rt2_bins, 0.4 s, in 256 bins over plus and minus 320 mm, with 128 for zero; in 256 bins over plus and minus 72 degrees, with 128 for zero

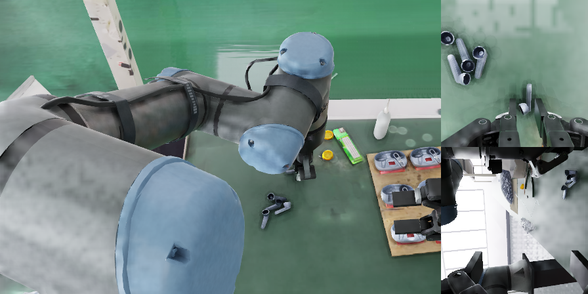R 347 -169 151, 2 98 -20, -1 -20 -98, 87. L 501 -46 17, 0 0 -100, 99 14 0, 21. Camera -1 2 879, 54 10 -84, 5 -100 -9

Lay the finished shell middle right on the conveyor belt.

0 128 128 128 128 128 128 0 128 128 127 128 128 128 233
